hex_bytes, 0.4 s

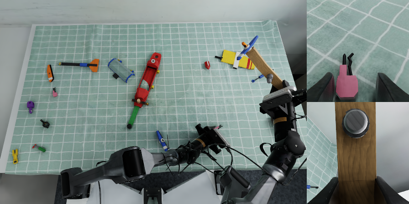R 421 613 292, 23 18 96, 51 -86 4, 30. L 288 915 202, 71 51 49, 57 0 -82, 38. Camera 928, 0 93 36, 100 0 0

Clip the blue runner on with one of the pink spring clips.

800800800800800800D577FF7F87FF800800800A55
